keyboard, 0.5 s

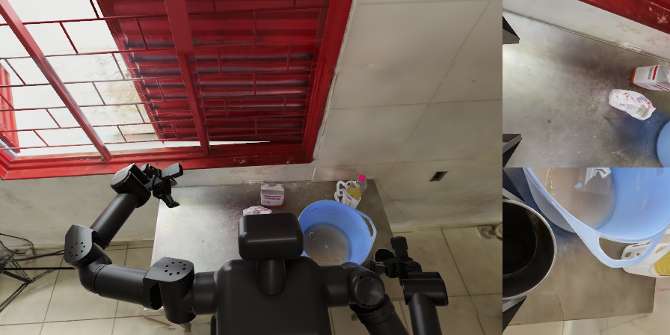R 519 1245 384, -13 82 55, 98 0 22, 89. L -324 1120 617, 41 91 10, 23 0 -97, 96. Camera 1392, -1 83 56, 100 1 0

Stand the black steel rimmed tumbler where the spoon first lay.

R> d6 r114 s2 q6 x41
